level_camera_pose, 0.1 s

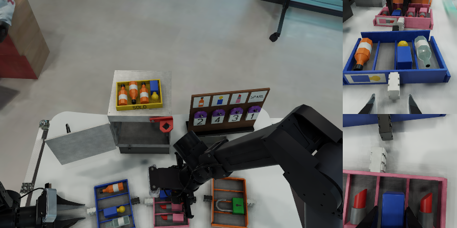R 1 760 268, -50 87 -6, -12 0 99, 27. L -231 758 217, 92 31 22, 23 0 -97, 30. Camera 780, 1 82 58, 100 -1 0
R500690317450587494488500599027 L442689304592531522523500403030

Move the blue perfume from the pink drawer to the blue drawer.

R500690317450587495489499599000
